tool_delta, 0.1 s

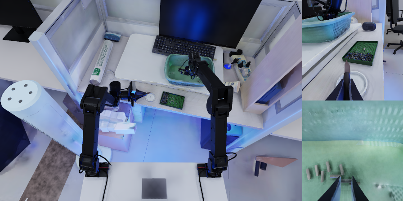R 273 845 717, 10 83 55, 99 -1 -16, 16. L -27 880 569, 99 9 14, 13 7 -99, 11. Camera 873, 2 86 51, 100 -2 0

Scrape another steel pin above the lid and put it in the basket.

R502501500500501501484 L500500500500500500489
